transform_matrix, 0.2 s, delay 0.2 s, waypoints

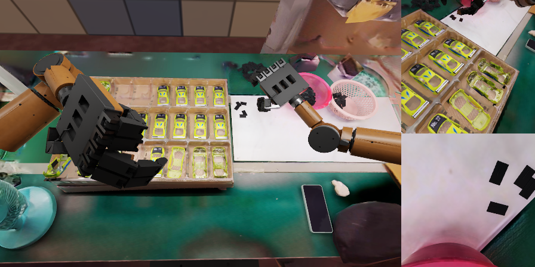R 682 -249 96, 26 -2 -97, -96 6 -26, 63, tips -96 -72 151, -114 -138 155, -89 -155 152, -37 -90 43, -19 -109 35. L 305 167 357, 1 -49 -87, -26 -84 47, 67, tips -95 70 152, -115 140 154, -91 159 152, -37 90 43, -19 109 34. Camera 180 44 776, 41 -4 -91, -3 -100 3
right matrix: -0.066 -0.964 0.257 0.682 -0.998 0.062 -0.025 -0.249 0.008 -0.258 -0.966 0.096; gripper: 0.063; thumb: -0.096 -0.072 0.151; index: -0.114 -0.138 0.155; middle: -0.089 -0.155 0.152; ring: -0.037 -0.090 0.043; little: -0.019 -0.109 0.035
left matrix: 0.966 -0.260 0.007 0.305 -0.223 -0.841 -0.492 0.167 0.134 0.474 -0.870 0.357; gripper: 0.067; thumb: -0.095 0.070 0.152; index: -0.115 0.140 0.154; middle: -0.091 0.159 0.152; ring: -0.037 0.090 0.043; little: -0.019 0.109 0.034

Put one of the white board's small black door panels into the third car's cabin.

right matrix: -0.090 -0.961 0.261 0.684 -0.996 0.082 -0.040 -0.257 0.017 -0.263 -0.965 0.094; gripper: 0.062; thumb: -0.095 -0.072 0.151; index: -0.115 -0.139 0.155; middle: -0.089 -0.156 0.152; ring: -0.038 -0.091 0.042
left matrix: 0.966 -0.259 0.006 0.305 -0.223 -0.842 -0.492 0.167 0.133 0.474 -0.871 0.356; gripper: 0.066; thumb: -0.095 0.071 0.152; ring: -0.037 0.091 0.042
